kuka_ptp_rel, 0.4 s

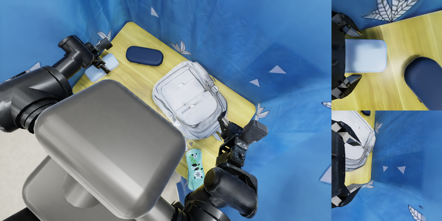R joints 22 -11 -11 -161 -24 82 -5, 363 -238 296, 82 9 -57, 13 -99 2, 107. L joints 29 37 14 -102 -1 65 -40, 203 500 6, 13 -3 -99, -21 -98 1, 107. Camera 138 -40 893, 10 8 -99, 64 -77 0

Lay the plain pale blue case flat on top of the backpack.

L: PTP_REL {A1 -0.39, A2 0.08, A3 -0.35, A4 0.53, A5 -0.04, A6 -0.20, A7 -0.05}
L: GRIP(74.0)
